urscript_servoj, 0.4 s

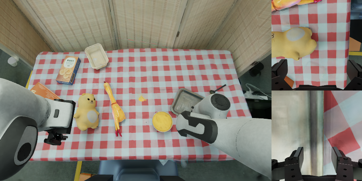R joints 0 13 -7 -152 5 165 61, 416 -309 31, 0 0 -100, -88 47 -1, 42. L joints 0 -41 0 -153 1 112 45, 332 252 319, 1 0 -100, -100 0 -1, 85. Camera 246 -14 864, 38 2 -92, 2 -100 -2
servoj([-0.0076, 0.2251, -0.1177, -2.6530, 0.0909, 2.8779, 1.0728]) # right
rq_move(130) # right
servoj([-0.0073, -0.7213, 0.0069, -2.6634, 0.0090, 1.9581, 0.7873]) # left
rq_move(0) # left

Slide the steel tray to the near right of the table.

servoj([-0.0133, 0.2464, -0.1096, -2.6461, 0.1014, 2.8933, 1.0652]) # right
rq_move(250) # right
